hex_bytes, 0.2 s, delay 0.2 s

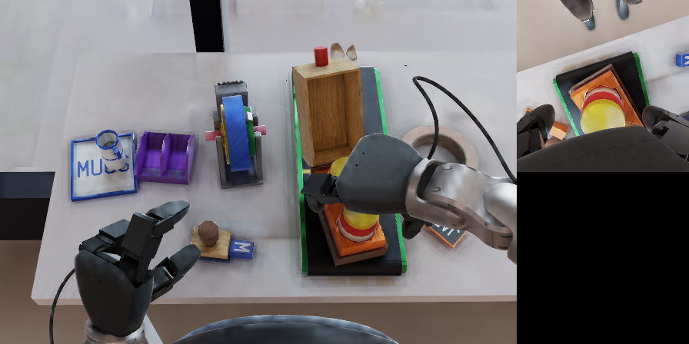R 118 609 294, -1 100 -1, -96 -1 29, 90, tips -17 22 127, -19 124 125, -47 34 57. L -75 555 252, 80 8 60, -5 -98 20, 68, tips 32 37 121, 33 116 127, 51 33 44. Camera 694, 0 86 51, 100 0 0

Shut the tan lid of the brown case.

75F84160C76273990B007800800800800800800800800800800800800800800800389800800800800800800800800800
